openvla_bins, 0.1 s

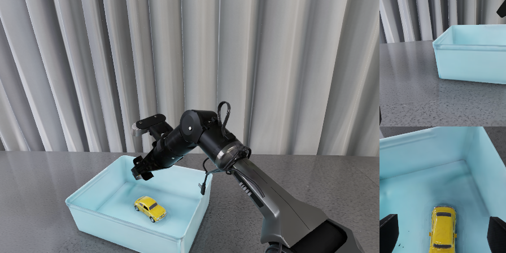R -102 106 568, -55 49 68, 62 -30 72, 76. L -302 262 294, 9 -32 94, 100 6 -7, 99. Camera 477, -1 -92 -39

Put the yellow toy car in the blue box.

128 128 128 128 128 128 197 128 128 128 128 128 128 255
